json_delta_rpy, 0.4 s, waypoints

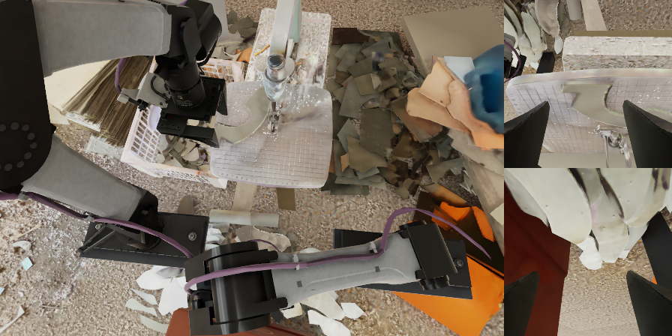R -78 -59 197, 0 -2 -100, 84 -54 1, 87. L 220 129 535, -1 1 -100, 100 -7 -1, 76. Camera -83 4 1060, 38 8 -92, 10 -99 -4

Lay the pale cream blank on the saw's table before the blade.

{"right": {"position": {"x": -21.5, "y": -8.9, "z": -84.4}, "rotation": {"roll": 0.6, "pitch": 0.1, "yaw": 7.9}}, "left": {"position": {"x": 0.5, "y": -3.6, "z": -1.7}, "rotation": {"roll": 0.0, "pitch": 0.0, "yaw": 0.1}}}
